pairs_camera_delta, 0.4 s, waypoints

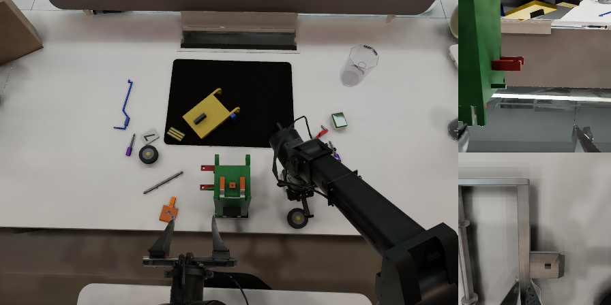R 174 92 759, 16 32 93, 16 92 -35, 7. L -71 137 579, 2 -85 52, -100 -1 2, 75. Camera 756, 0 -35 -94

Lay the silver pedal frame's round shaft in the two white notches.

R: position x=-22 y=-52 z=-59 rotation rx=+5.6 ry=-11.2 rz=+7.2 grip=-7 | L: position x=-66 y=-1 z=-7 rotation rx=-13.0 ry=+20.3 rz=-2.3 grip=-52
